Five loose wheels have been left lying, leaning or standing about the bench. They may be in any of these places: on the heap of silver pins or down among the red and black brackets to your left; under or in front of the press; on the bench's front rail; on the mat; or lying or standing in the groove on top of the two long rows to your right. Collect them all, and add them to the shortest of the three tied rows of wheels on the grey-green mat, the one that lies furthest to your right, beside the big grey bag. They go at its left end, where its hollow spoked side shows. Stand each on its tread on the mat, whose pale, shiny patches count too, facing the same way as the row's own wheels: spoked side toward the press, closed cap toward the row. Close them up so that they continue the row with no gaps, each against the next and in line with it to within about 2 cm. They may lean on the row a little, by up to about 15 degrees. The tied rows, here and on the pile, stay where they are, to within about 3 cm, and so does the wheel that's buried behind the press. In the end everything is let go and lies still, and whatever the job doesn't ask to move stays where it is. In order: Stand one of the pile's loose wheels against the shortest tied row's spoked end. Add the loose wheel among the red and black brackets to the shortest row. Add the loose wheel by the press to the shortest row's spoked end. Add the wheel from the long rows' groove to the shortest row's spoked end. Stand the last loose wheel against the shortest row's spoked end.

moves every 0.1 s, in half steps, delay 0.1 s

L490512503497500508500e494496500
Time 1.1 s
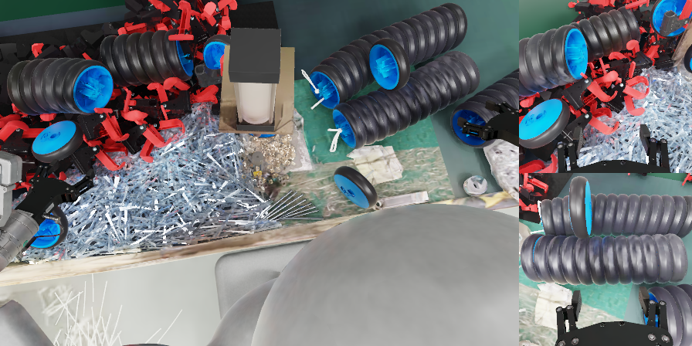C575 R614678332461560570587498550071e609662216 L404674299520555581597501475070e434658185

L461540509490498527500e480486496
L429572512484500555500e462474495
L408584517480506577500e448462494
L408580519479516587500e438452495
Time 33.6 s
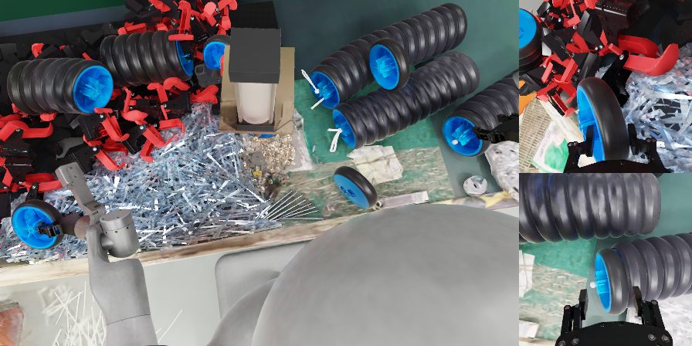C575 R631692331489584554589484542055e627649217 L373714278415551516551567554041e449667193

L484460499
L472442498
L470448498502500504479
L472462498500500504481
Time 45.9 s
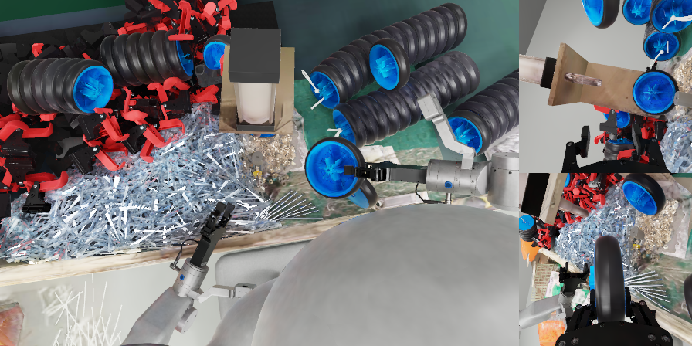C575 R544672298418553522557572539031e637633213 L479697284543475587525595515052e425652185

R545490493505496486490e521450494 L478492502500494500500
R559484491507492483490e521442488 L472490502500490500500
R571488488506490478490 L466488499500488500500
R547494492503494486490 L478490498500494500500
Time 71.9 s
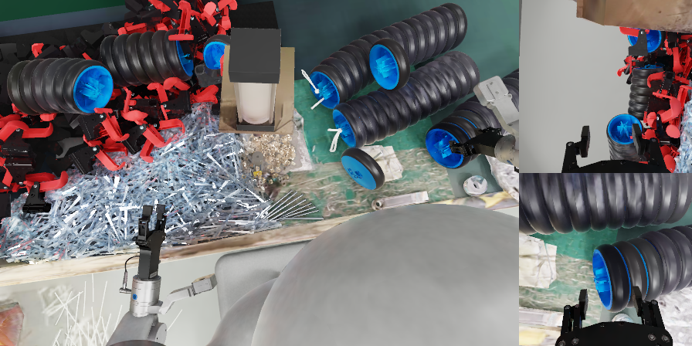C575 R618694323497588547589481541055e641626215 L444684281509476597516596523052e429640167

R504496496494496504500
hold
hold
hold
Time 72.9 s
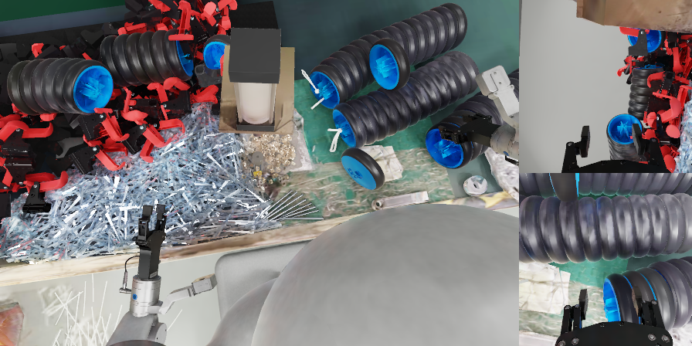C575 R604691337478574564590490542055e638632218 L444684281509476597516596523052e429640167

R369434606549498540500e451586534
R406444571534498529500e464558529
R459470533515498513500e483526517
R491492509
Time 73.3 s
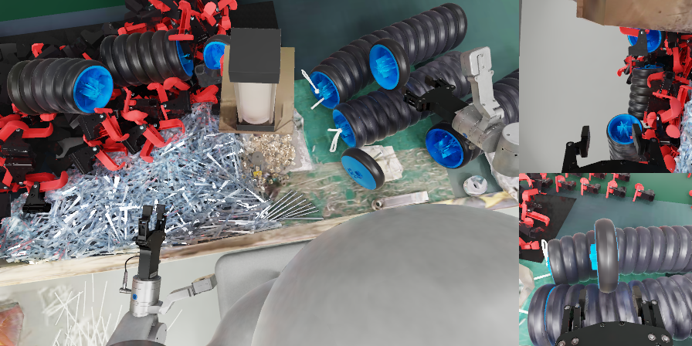C575 R586682352465551578591498542055e632645222 L444684281509476597516596523052e429640167

hold
hold
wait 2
R495506514500500500494
R490512525500498502494
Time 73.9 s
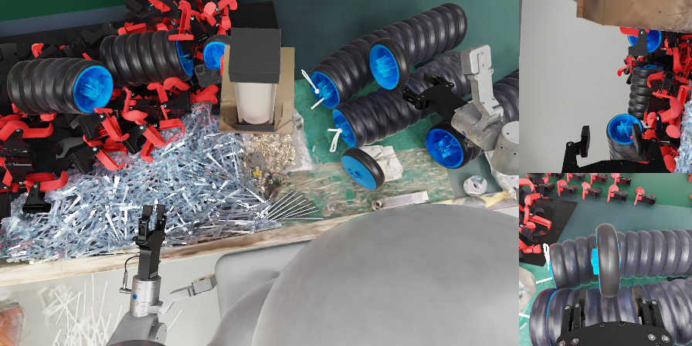C575 R586682353465551579591498542055e631646223 L444684281509476597516596523052e429640167

R487516537
R487516541
R487512537502498500500
R487510533
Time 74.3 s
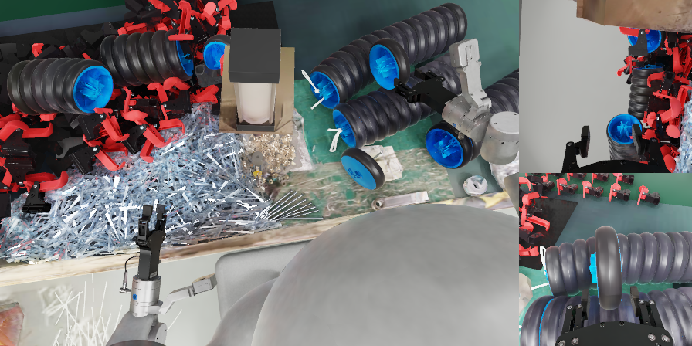C575 R583686359463551578590499543050e630648229 L444684281509476597516596523052e429640167

R488512527
R486510525
R490506519
R493504513
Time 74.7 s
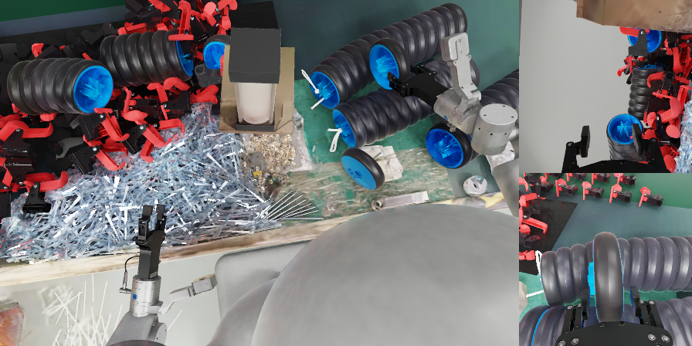C575 R581688364463550578590499543050e628650234 L444684281509476597516596523052e429640167

R496502506500500500467
R498500502500500500467
R500500500500500500477
R500500500500500500487
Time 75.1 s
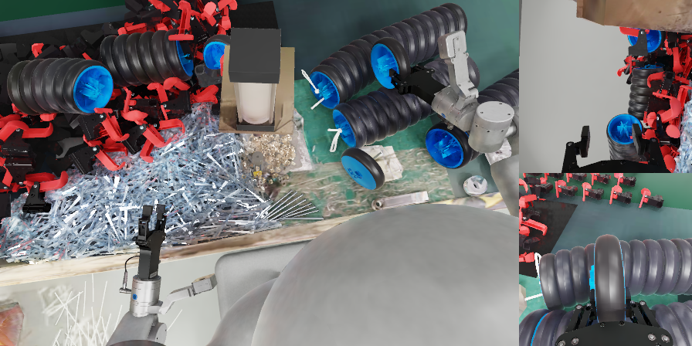C575 R581689365463550578590499543031e627651236 L444684281509476597516596523052e429640167

R500500500500500500487
R498500500500500500487
R500486496
R502472494
R510452477496500496490
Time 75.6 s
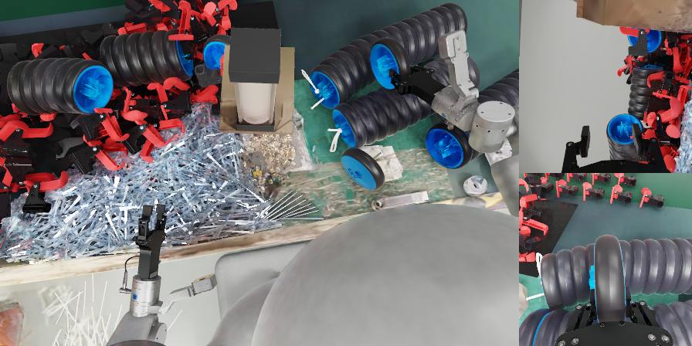C575 R580686364463550578590499544031e628649235 L444684281509476597516596523052e429640167

R515444459492500493490
R521438437489498489490
R528440420485498485490
R531438408483498481490
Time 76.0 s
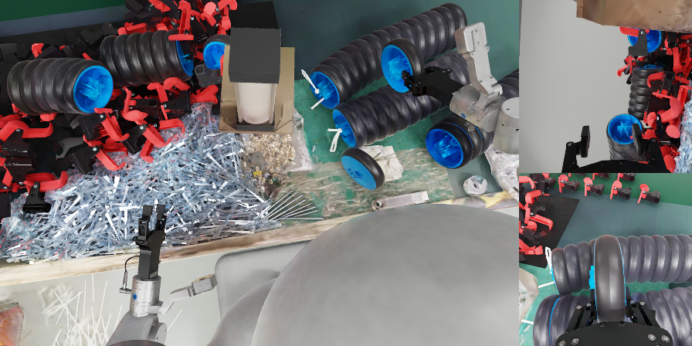C575 R584676355465558574590498544031e632645230 L444684281509476597516596523052e429640167

R530440404481498480490
R527446412483498483490
R524452422487498485490e523452464
R516466445491498489490e522452474
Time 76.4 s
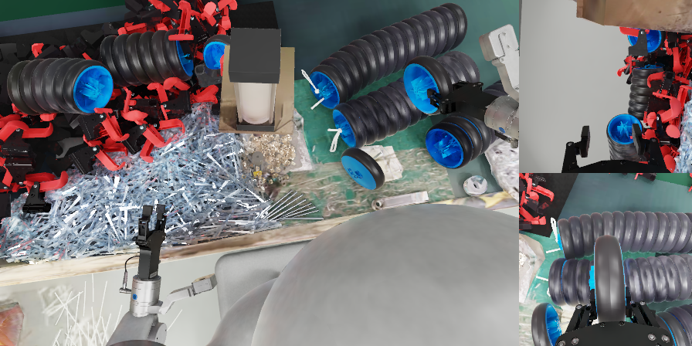C575 R590664337472570566589493545031e637638222 L444684281509476597516596523052e429640167

R513482463493498491490
R506492480496498496490
R500496494e506488496
R500500498
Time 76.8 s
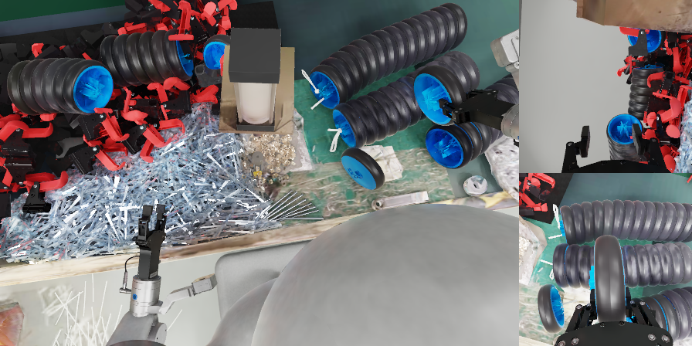C575 R592660331474573563588491546031e639632218 L444684281509476597516596523052e429640167

hold
hold
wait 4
R503526490496500496490
R506550478492500493490
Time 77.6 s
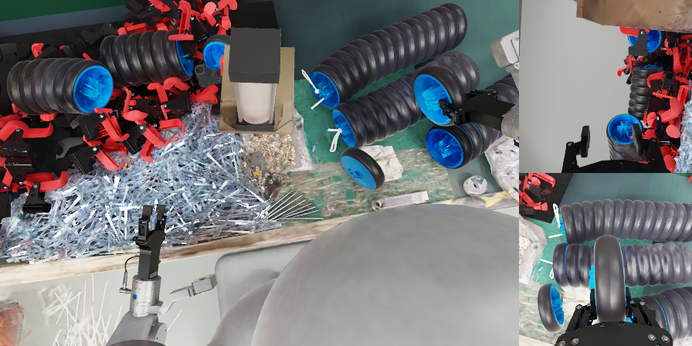C575 R592661330475574563588490546031e640631218 L444684281509476597516596523052e429640167

R507568466489498493490
R509572465489500491490e514458479
R506562470489500493490e515454487
R507564468489498493490
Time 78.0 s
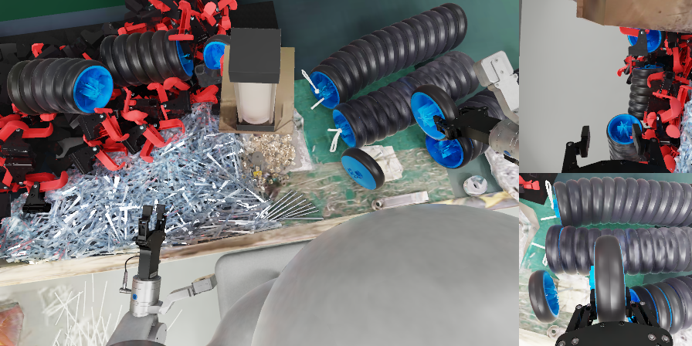C575 R594672326479578559587488547031e641627214 L444684281509476597516596523052e429640167

R510568469489498491490
R513574463487500491490
R508552475492500493490
R508552477492500493490e511472507
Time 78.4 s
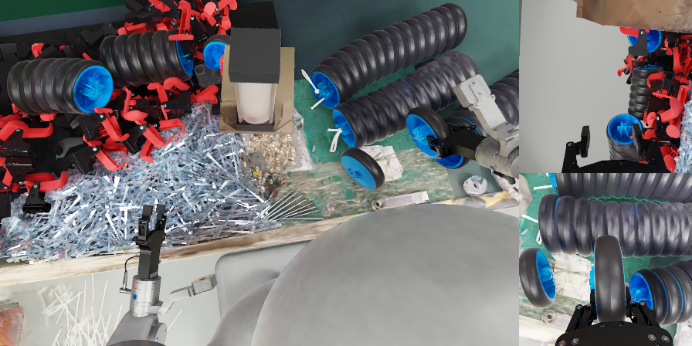C575 R595684320483583553586486549031e642622214 L444684281509476597516596523052e429640167

R510558475491500493490e513468513
R509562467489498493490
R506542476492498495490
R505534484494500496490
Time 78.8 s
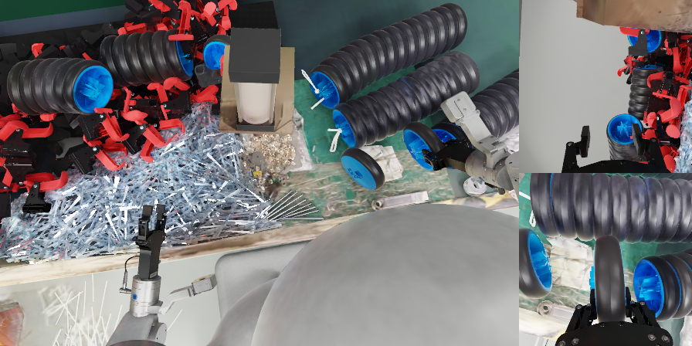C575 R597695315487586549585485550031e644618215 L444684281509476597516596523052e429640167

R507532487494500496490
R505528488
R505520492498500496490
R505518490e505490512
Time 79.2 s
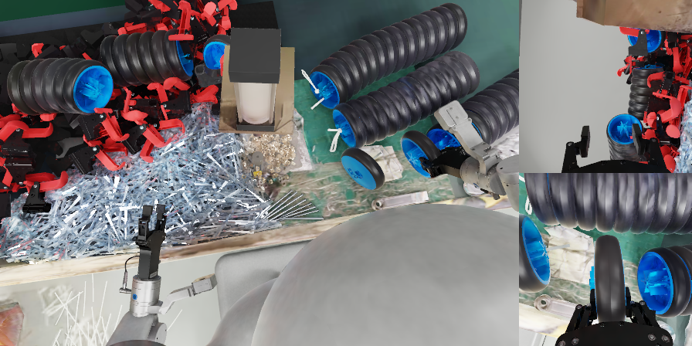C575 R598699313489588547585484551031e644617216 L444684281509476597516596523052e429640167

R502514494e505488512
R505514492496500498490
R505512492
R502512494
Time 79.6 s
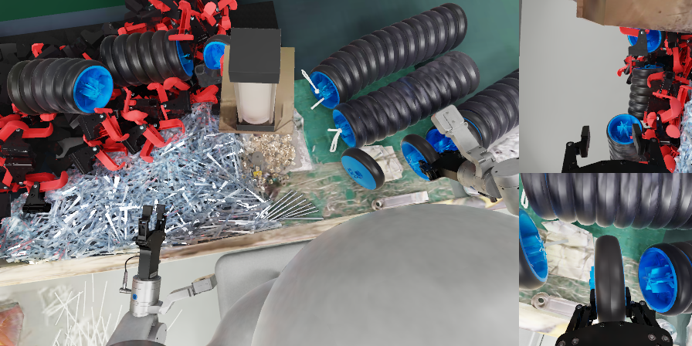C575 R598702312490588546585483551031e645616218 L444684281509476597516596523052e429640167

R502512496498500498490
R502512496
R502506498
R502504498
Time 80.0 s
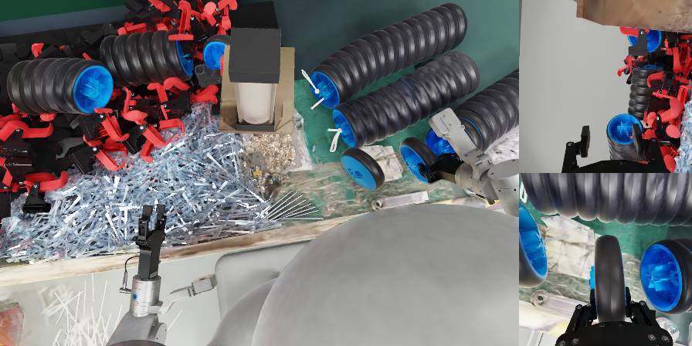C575 R598704311491589545584483551031e645616218 L444684281509476597516596523052e429640167

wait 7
R513506509
R526512520
R540516529500498500490
R544518534502498500490
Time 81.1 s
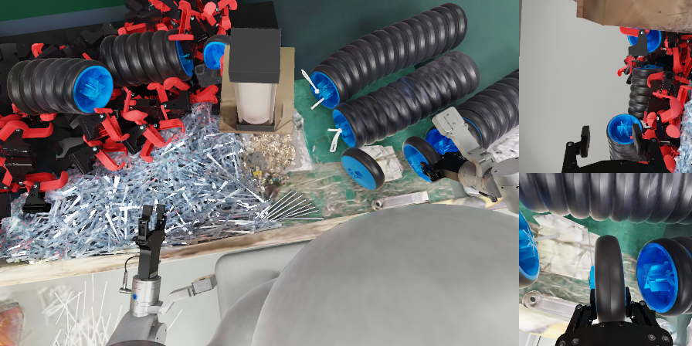C575 R602706313490589545584484551031e645615220 L444684281509476597516596523052e429640167

R542516531
R534516525
R523512518
R515512511
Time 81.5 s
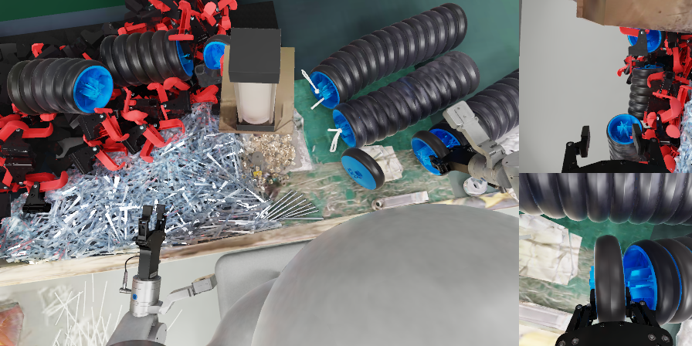C575 R609710318490588546584483551031e646613224 L444684281509476597516596523052e429640167

R506508506
R502504504
R500500504502500502514
R500500504502500502509
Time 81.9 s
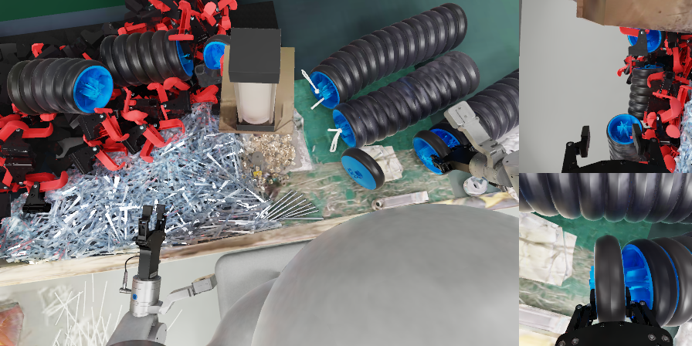C575 R611711319490588546584483551031e646613225 L444684281509476597516596523052e429640167

R500500502500500500507
hold
hold
hold
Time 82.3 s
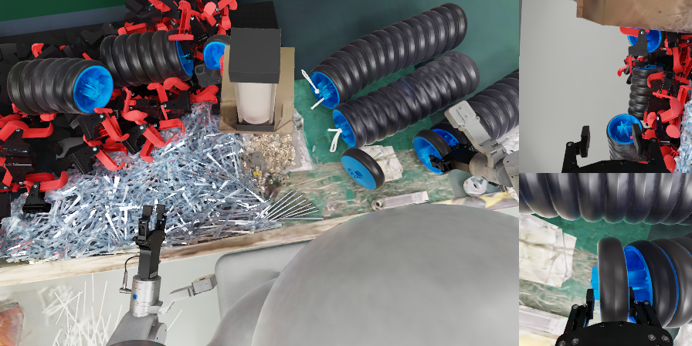C575 R611711320490588546584483551039e646614225 L444684281509476597516596523052e429640167

R498494498503506492500
R498490498505514486500
R490484495509520483500
R492480495512524477500
R488478497514520477509
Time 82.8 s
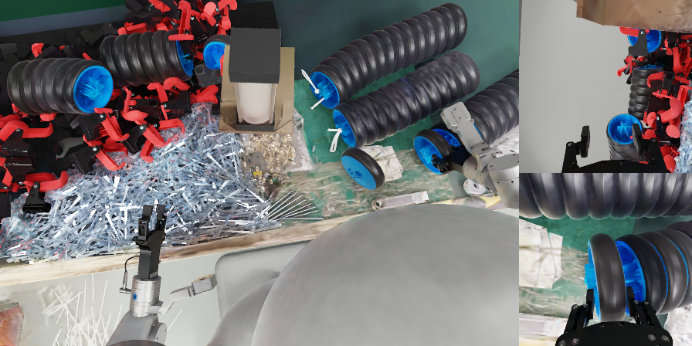C575 R612709319507586550587470540039e645617224 L444684281509476597516596523052e429640167

R490476505518516477509
R497480508515512483506
R503484510511508487500
R513490513507506492500
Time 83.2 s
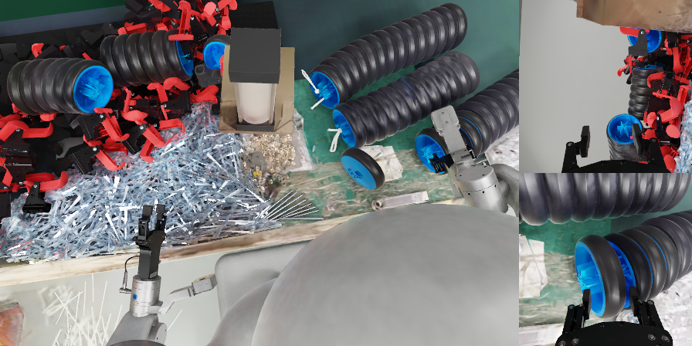C575 R613705319528577557583451525047e642626223 L444684281509476597516596523052e429640167

R513498513
R517500511
R515498509e507484511
R500488500496496506500e511470507
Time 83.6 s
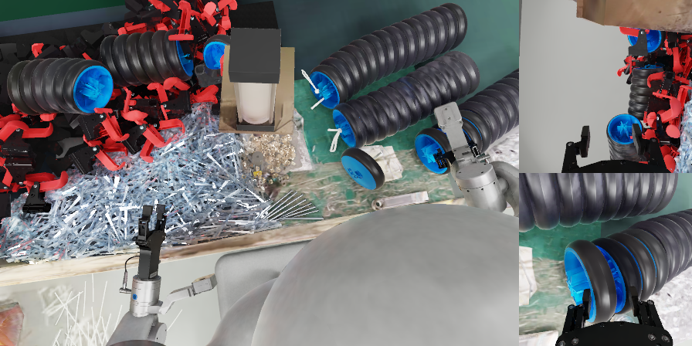C575 R615705321529576558584451523047e643626223 L444684281509476597516596523052e429640167

R489476493493492509500
R485464491488488519509
R485462487482486527509
R497462492482484525506
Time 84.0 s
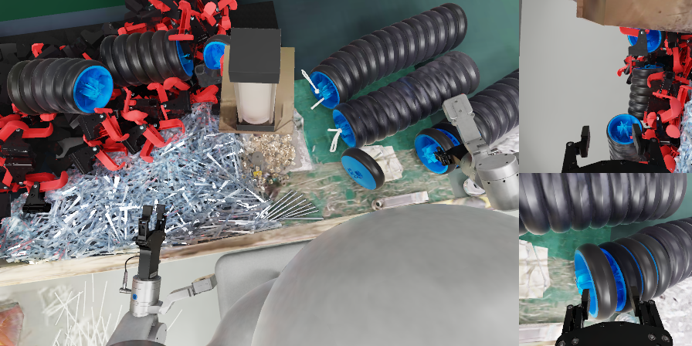C575 R612698321512584553588466534054e645619222 L444684281509476597516596523052e429640167

R500468494480484526500
R510478497484490519500
R512484501491494511500
R506496498496498506500e504480502
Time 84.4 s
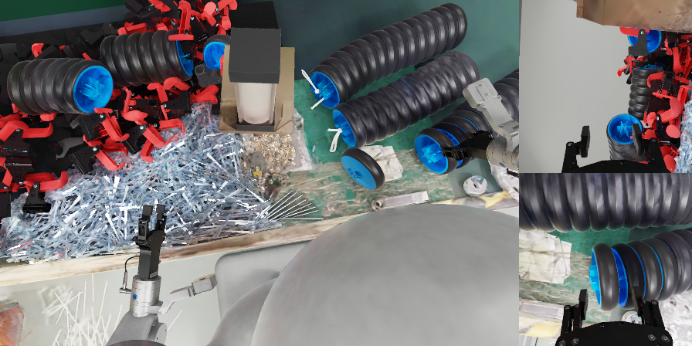C575 R611693320494590544588484545055e646613220 L444684281509476597516596523052e429640167

R506500498e504484502
R502504496
hold
hold
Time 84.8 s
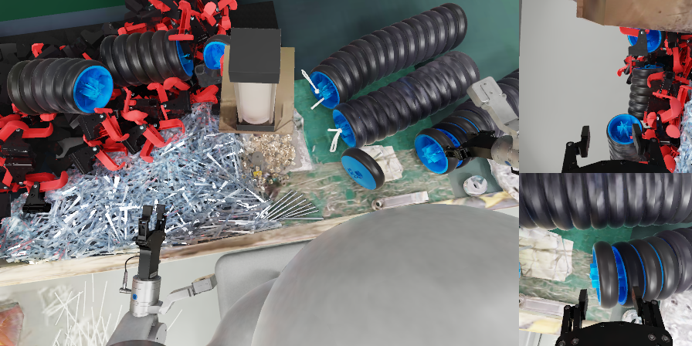C575 R612693320494590544588485544055e646612220 L444684281509476597516596523052e429640167

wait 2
R500500498e498502494
R498502494504500504500e495510482
R497508488507498509500e487522461
R492514479509498513500e480534444
R482516475511498515500e469546433
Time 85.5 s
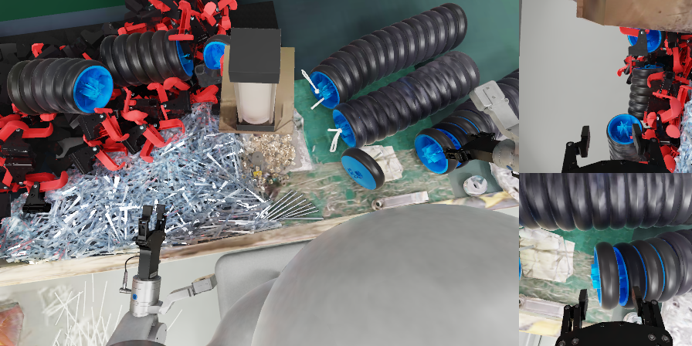C575 R612694319490588547588486545055e644614215 L444684281509476597516596523052e429640167

R468518471513496517500e460554427
R455518466515494519500e448562422
R443520461514490521500e436566423
R429520460512488521500e425568428
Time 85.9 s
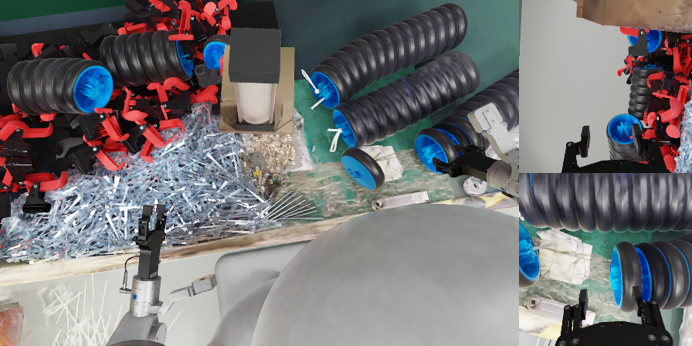C575 R605697313478582554586491549055e636624201 L444684281509476597516596523052e429640167

R419518462511486519500e419568437
R408512465511484519500e414564447
R408510469511484517500e415556455
R414506473509484515500e420548466
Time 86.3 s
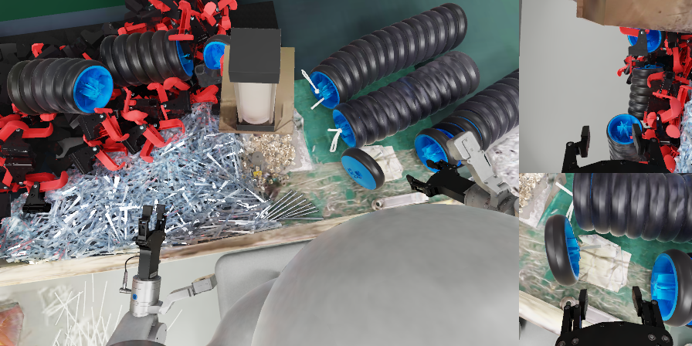C575 R589701304463574556580496559055e621637189 L444684281509476597516596523052e429640167

R423502478507486513500e430540476
R441498487505490508500e445528484
R462498493504496506500e465518491
R482496499e484508497
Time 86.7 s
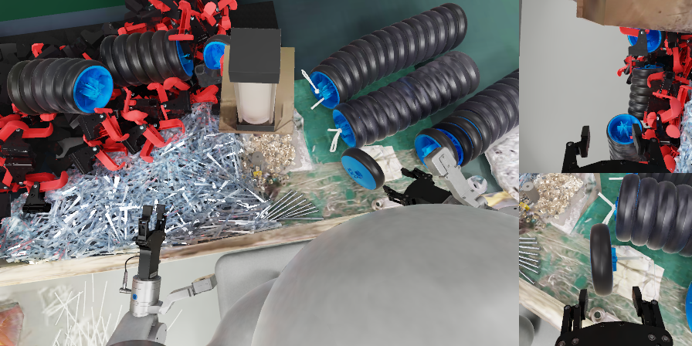C575 R576703300453569555575499566055e609643184 L444684281509476597516596523052e429640167

R492498499
R496498502
R496498502
R496498500
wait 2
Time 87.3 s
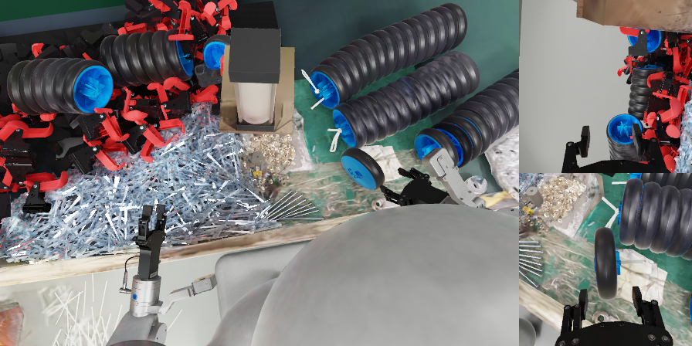C575 R575702300452568555575499566055e607644184 L444684281509476597516596523052e429640167

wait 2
R494512506
R487524511
R484532519
R482532523
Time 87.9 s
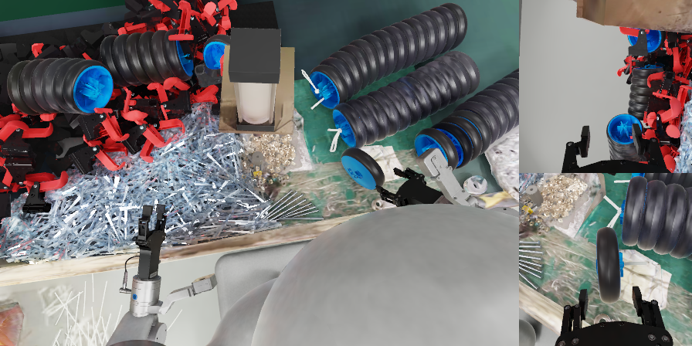C575 R573705301452569555575499567055e607646185 L444684281509476597516596523052e429640167

R482528523
R484524521
R488520519
R490518519
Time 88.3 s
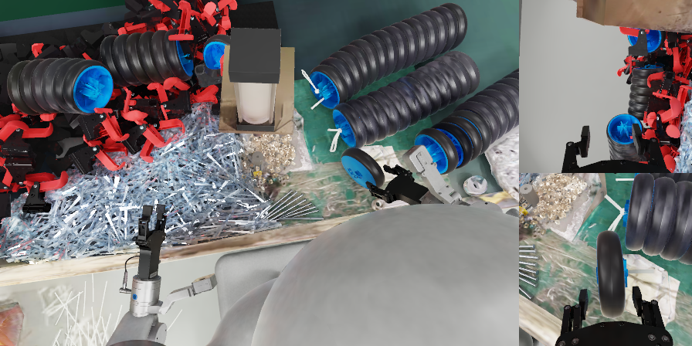C575 R569711305452568555575499567055e606650189 L444684281509476597516596523052e429640167

R493514513
R495510510
R500506506500498498462
R504504502500500498462
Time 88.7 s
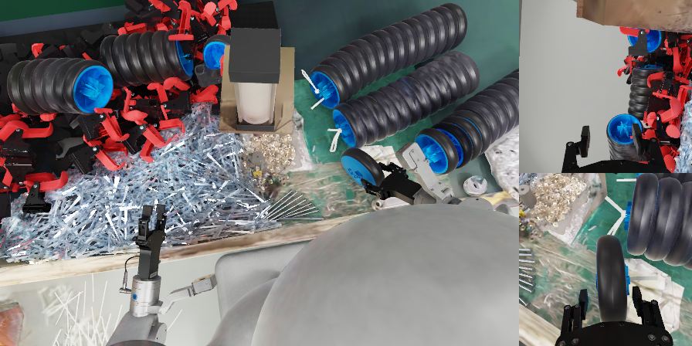C575 R567713307452568555574499567045e606652192 L444684281509476597516596523052e429640167

R504502500500500498472
R502502500500500500487
R502502500500500500487
R502502500500500500487
R502492500
R502482500
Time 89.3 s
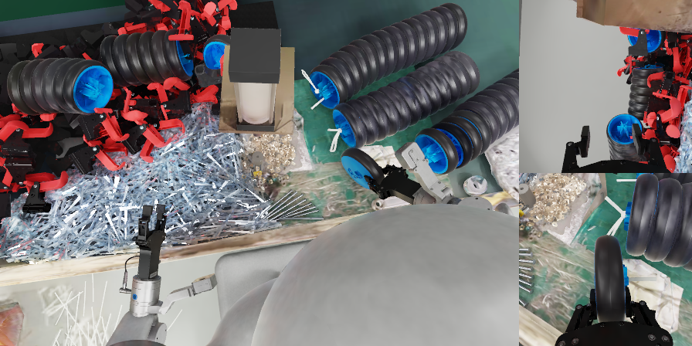C575 R567713307452568555574499567031e606652192 L444684281509476597516596523052e429640167

R510466499502498494490
R520458496505494488490
R537460491506488478490
R549464488508486471490
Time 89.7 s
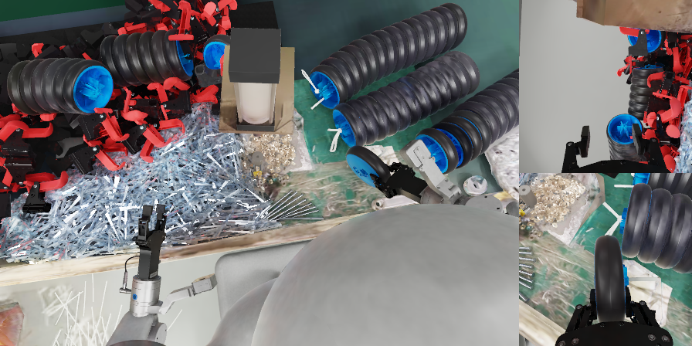C575 R570707307454570555572493569031e608650191 L444684281509476597516596523052e429640167

R537478489508488475490
R519490491505490484490
R512494497503492490490
R512494499503492490490
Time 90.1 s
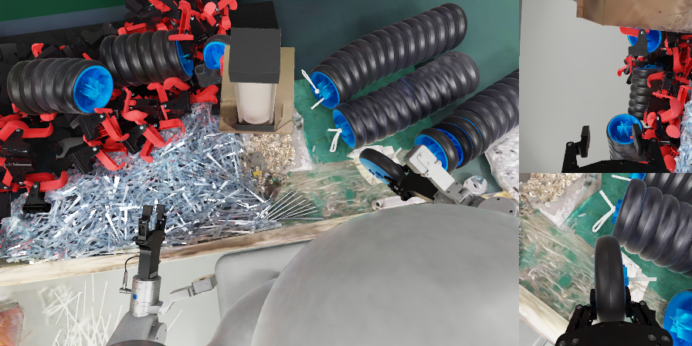C575 R577703305461574555565480574031e614644189 L444684281509476597516596523052e429640167

R510494499505494492490
R510496497505494492490
R512496497503494492490
R508496499502496494490
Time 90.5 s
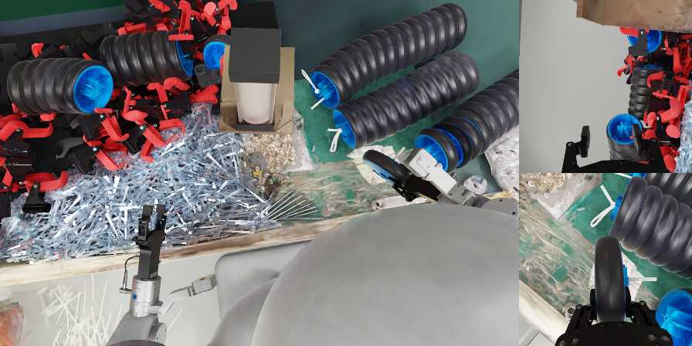C575 R579703304463575555560475576031e616642189 L444684281509476597516596523052e429640167

R502496500511480483490
R500496500518462471490
R496498498525444462490
R498500498530434454490
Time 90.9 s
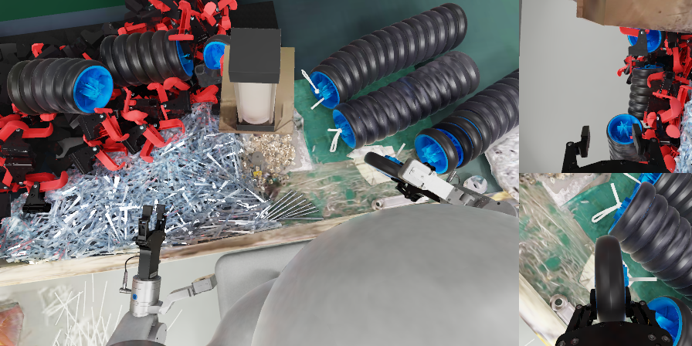C575 R580702305464575556540458582031e621638191 L444684281509476597516596523052e429640167

R498504494530432450490
R498504494530432450490
R497504492530432452490
R498504494530432452490
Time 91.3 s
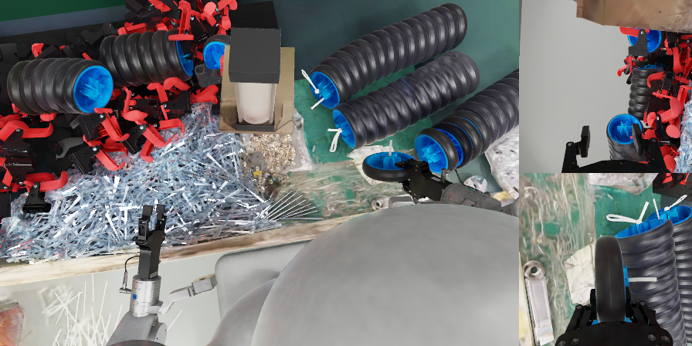C575 R580702305464575556480435573031e632628197 L444684281509476597516596523052e429640167

R500504494530432452490
R500502496532434452490
R498502496532434450490
R498502496530432452490
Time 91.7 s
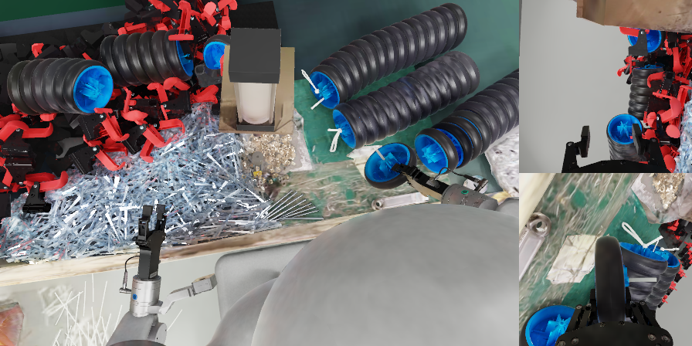C575 R580702305463574556429439534031e640619204 L444684281509476597516596523052e429640167

R494500496530432452490
R498502496532434450490
R496500494525442460490e509482517
R496500494521452468490e504492506
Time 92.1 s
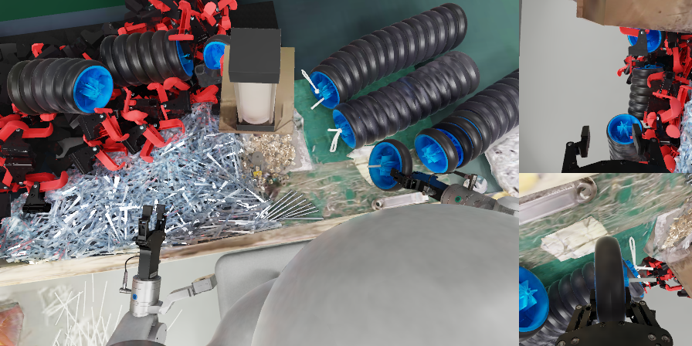C575 R580702305463575555407468482031e644612211 L444684281509476597516596523052e429640167

R498498500511476483490
R496498500502494496490
R498498502
hold
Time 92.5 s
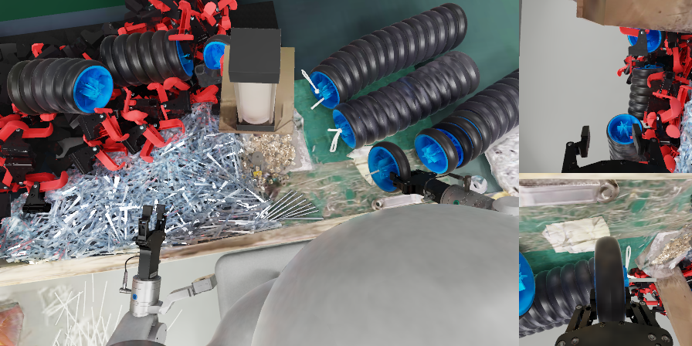C575 R579702304463575555409480465031e644612213 L444684281509476597516596523052e429640167

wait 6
R500502500e500504500
R502508500494500494490e500512504
R504518500489498485490e499526512
R504518504490496479490e498536520
R507514509490492473490e498540526
R511508511490488469490e497542534
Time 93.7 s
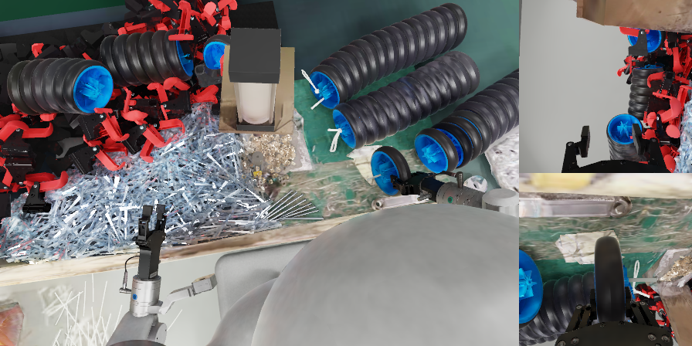C575 R582707303472584547407489465031e644616215 L444684281509476597516596523052e429640167

R517496517493486465490e497542538
R522488522495486463490e495538542
R524480528499484466490e495532542
R524474530501484468490e495526538
